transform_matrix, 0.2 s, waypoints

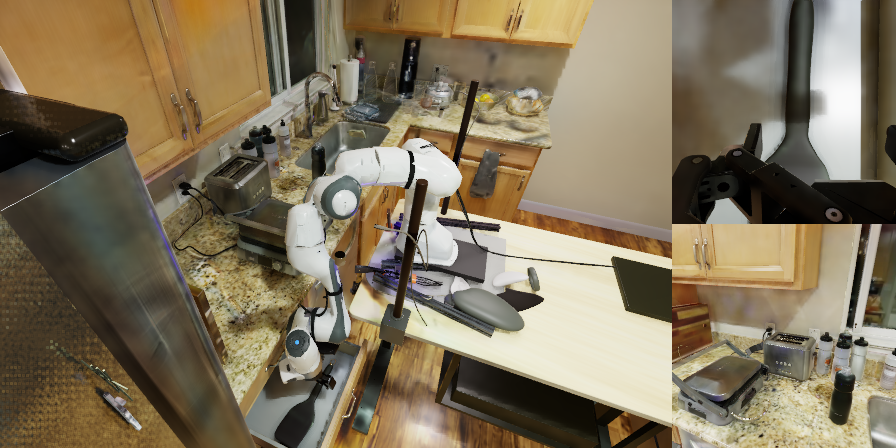R 187 469 -205, -4 -19 -98, -100 7 3, 85. Camera -88 961 964, 29 -71 -64, -92 -38 0
matrix: -0.068 -0.997 -0.044 0.187 -0.978 0.075 -0.193 0.469 0.196 0.030 -0.980 -0.205; gripper: 0.085

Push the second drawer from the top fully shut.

matrix: -0.040 -0.998 -0.053 0.121 -0.989 0.047 -0.137 0.493 0.139 0.047 -0.989 -0.156
